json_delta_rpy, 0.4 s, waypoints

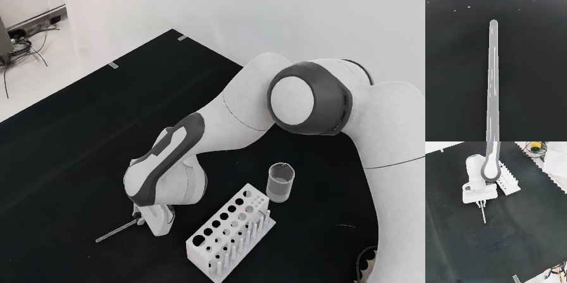R 603 120 14, 12 48 -87, 97 -24 0, 7. Camera 97 376 907, 46 -49 -74, -73 -69 0

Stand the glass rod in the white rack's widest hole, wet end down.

{"arm": {"position": {"x": -2.2, "y": 0.0, "z": 12.1}, "rotation": {"roll": -1.8, "pitch": 0.7, "yaw": -0.9}, "grip": 0.01}}
